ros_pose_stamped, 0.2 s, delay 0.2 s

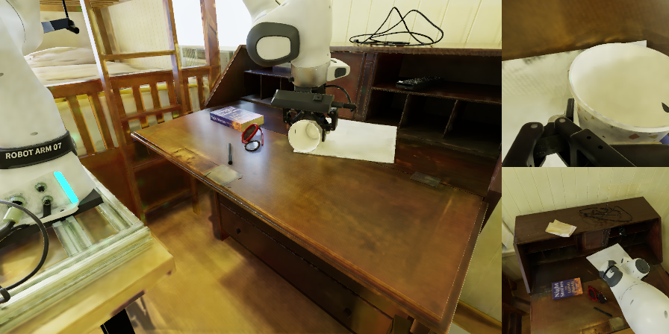R 549 -294 28, 25 7 -97, -24 97 1, 79. Camera -37 -623 299, 63 61 -49, 68 -73 -3
pose: {position: {x: 0.5495, y: -0.2942, z: 0.0281}, orientation: {x: -0.121, y: 0.984, z: 0.019, w: 0.130}}
gripper: {position: 0.0789}

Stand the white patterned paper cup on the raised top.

pose: {position: {x: 0.5315, y: -0.2982, z: 0.0312}, orientation: {x: -0.121, y: 0.984, z: 0.019, w: 0.130}}
gripper: {position: 0.0794}
